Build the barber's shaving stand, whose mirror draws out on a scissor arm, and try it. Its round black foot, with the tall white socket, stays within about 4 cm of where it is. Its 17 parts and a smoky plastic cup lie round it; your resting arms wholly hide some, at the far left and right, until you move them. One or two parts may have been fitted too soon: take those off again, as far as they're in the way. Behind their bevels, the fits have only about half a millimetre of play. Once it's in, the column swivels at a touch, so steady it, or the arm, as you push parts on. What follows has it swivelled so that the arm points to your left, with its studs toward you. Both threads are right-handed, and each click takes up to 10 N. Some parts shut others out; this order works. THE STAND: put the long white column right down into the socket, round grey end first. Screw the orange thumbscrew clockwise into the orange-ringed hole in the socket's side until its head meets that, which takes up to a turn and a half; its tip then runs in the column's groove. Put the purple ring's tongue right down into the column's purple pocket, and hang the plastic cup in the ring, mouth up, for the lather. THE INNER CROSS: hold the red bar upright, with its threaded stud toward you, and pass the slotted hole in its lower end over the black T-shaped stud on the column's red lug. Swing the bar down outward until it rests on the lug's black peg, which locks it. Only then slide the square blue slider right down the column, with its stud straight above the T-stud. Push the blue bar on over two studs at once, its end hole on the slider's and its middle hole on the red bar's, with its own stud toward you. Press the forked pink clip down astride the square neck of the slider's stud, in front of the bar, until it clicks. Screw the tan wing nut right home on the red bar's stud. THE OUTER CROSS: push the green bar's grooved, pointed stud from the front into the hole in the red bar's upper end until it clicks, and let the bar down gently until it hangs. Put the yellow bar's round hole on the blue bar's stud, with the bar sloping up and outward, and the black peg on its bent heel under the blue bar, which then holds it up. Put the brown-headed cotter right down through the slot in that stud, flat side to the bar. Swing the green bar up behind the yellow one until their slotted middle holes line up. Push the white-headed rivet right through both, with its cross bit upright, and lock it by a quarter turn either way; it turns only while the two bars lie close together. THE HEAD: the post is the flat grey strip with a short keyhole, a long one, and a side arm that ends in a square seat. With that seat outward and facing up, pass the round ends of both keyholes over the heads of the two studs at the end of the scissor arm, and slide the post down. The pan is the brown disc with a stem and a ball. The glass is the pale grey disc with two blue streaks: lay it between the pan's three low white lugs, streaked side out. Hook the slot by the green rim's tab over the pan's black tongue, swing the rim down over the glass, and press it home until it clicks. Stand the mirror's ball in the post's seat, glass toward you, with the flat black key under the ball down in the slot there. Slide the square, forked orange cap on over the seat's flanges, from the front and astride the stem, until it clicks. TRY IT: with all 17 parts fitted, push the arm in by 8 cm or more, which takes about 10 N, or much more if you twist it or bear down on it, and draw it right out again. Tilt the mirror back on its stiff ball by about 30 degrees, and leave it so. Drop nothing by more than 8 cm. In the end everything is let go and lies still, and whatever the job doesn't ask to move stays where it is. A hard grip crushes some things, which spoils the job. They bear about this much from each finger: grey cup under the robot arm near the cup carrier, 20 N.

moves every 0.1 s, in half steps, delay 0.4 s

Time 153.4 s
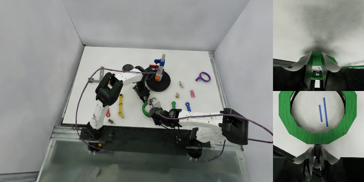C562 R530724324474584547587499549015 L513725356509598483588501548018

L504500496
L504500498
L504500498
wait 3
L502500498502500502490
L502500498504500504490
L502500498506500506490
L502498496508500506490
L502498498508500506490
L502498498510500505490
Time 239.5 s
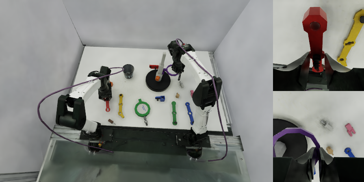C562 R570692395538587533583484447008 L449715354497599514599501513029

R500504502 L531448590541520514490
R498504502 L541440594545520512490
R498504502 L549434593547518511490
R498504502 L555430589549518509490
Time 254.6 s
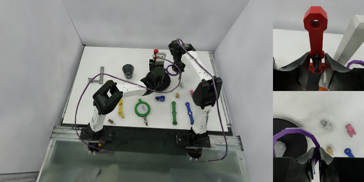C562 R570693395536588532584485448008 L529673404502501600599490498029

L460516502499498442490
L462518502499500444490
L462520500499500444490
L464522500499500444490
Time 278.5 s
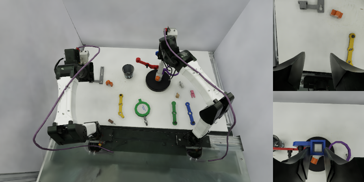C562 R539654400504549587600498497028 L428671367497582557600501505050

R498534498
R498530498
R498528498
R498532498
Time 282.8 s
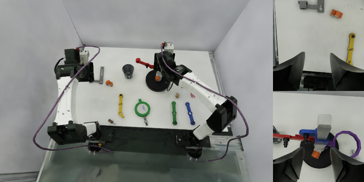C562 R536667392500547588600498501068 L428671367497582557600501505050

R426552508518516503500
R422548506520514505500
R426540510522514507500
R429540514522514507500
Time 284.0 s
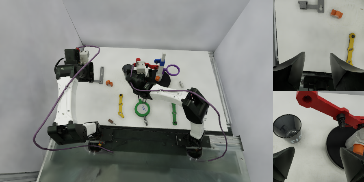C562 R503691389507531595600493495094 L428671367497582557600501505050

R451510519518508507500
R459504514516508507500
R465498512514506507500
R463496514514506507500
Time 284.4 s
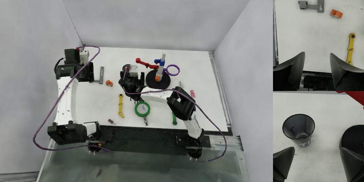C562 R493700393508524597600495493094 L428671367497582557600501505050

R466504510512506505500
R472506506510506503500
R476502503508504504500
R476498501508504504500
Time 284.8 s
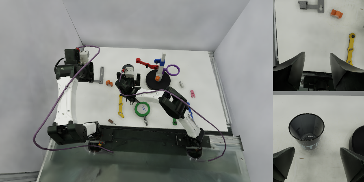C562 R488704395510520598600496491094 L428671367497582557600501505050

R478496501508504504500
R476498501508504504500
R478502501506504504500
R482498499506504504500
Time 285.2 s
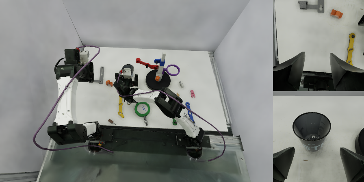C562 R484708397510517598599497490094 L428671367497582557600501505050

R488494497504504504500
R490490495504504504500
R490488495
R490488495
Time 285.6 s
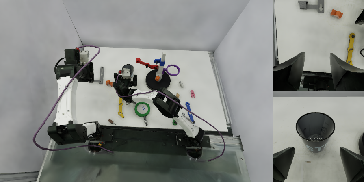C562 R482709398511515598599497489094 L428671367497582557600501505050

R490490495
R492494494
R496500496
hold
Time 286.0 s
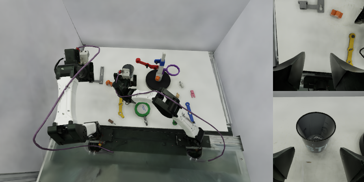C562 R482709399511514598599498489094 L428671367497582557600501505050

R502502502
hold
hold
hold
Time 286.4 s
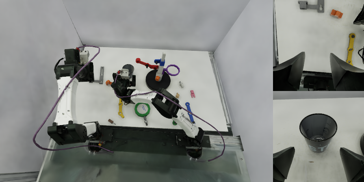C562 R480708398512513598599499488094 L428671367497582557600501505050

R501500514
R503500524
R504504540
R509508554
R511510549
R511510549498496496500
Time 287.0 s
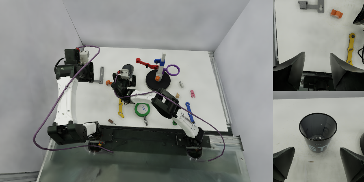C562 R480708398512513598599499488094 L428671367497582557600501505050

R504508542498494496500
R496504532500492496500
R498506530498492496500
R500506530498492496500
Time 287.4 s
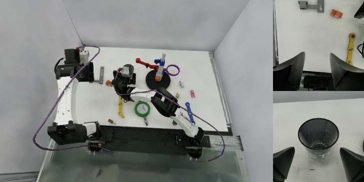C562 R481708404514512598599500485094 L428671367497582557600501505050

R502506530498494498500
R502506532498494498500
R504508530498494496500
R502508528498494496500
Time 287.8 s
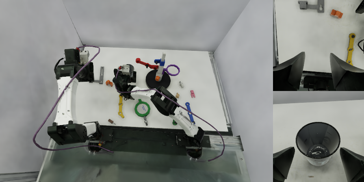C562 R481709407514512598599500486094 L428671367497582557600501505050

R501508524498494496500
R501506518498494496500
R501504514498494496500
R501504512498494496500
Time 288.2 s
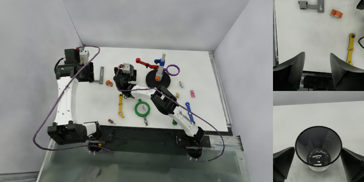C562 R482709410514512598599501486094 L428671367497582557600501505050

R501504510498494498500
R501504510498494498500
R501504510
R501504510
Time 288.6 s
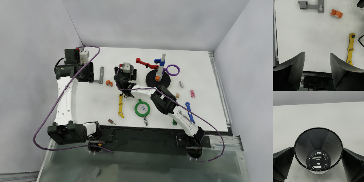C562 R482709412514512598599500486094 L428671367497582557600501505050

R502502508
hold
hold
R498500496
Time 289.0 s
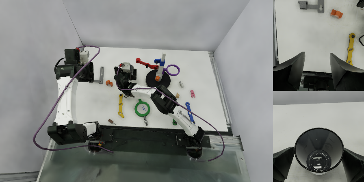C562 R482710413512513598599500488094 L428671367497582557600501505050

hold
hold
hold
hold
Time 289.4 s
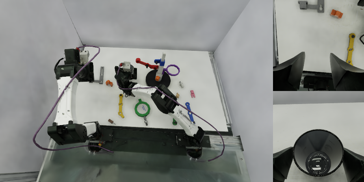C562 R482710414511513599599499489094 L428671367497582557600501505050

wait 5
R500502498500502500495
R502502498500502500495
R502502500500502500495
R502502500500502500494
R502502500500502498495
R502502500500502498494
R502502500500502500494
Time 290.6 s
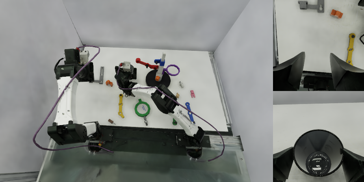C562 R482710414511513599599499489090 L428671367497582557600501505050

R502502502500502500495
R500502500500500500494
R500502500500500500495
R498502500500500500495
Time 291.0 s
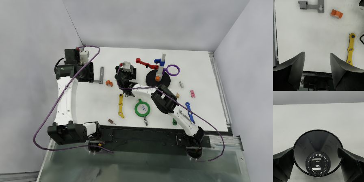C562 R482710414511513599599499489083 L428671367497582557600501505050

R500502500500500500507
hold
hold
hold
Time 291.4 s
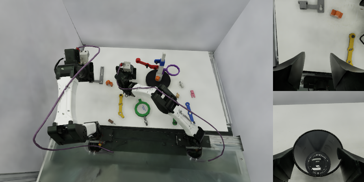C562 R483710414512513598599499488082 L428671367497582557600501505050

R500494496
R500484492
R500474470
R499462450
R498458422
R495452402
R495450416
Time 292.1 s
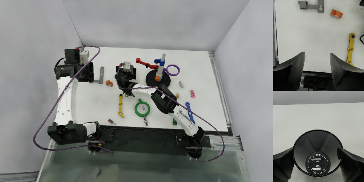C562 R483710414512513598599499488082 L428671367497582557600501505050

R502438420
R512428423502502506500
R521428437502504506500
R532398430502502508500
